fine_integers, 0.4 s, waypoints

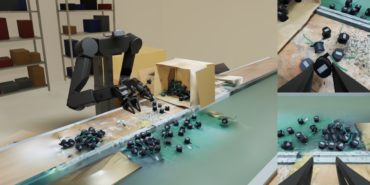R 466 -165 127, 85 0 -53, 0 -100 0, 42. L 273 142 70, 70 36 -61, 47 -88 1, 33. Camera 1408 -997 700, -70 63 -34, 67 74 0
46609,-16545,12677,27457,19,15172,4168,27311,14233,7009,-25746,-6458,-12625,3289

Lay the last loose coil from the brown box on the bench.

46616,-16561,12676,27471,50,15150,4217,27061,12864,4791,-25957,-5948,-12597,2716
